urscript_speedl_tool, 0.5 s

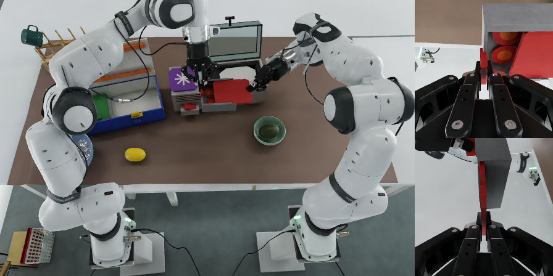R 157 891 640, -76 1 -65, 4 100 -3, 7. L -20 863 627, 8 86 -51, 99 -3 10, 9. Camera 1163, 0 90 44, 100 0 0

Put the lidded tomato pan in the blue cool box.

speedl(in_tool([0.014, 0.002, 0.021, 0.00, 0.01, -0.01]), a=5) # right
rq_move(184) # right
speedl(in_tool([0.001, 0.001, 0.001, 0.00, 0.00, 0.00]), a=5) # left
rq_move(255) # left
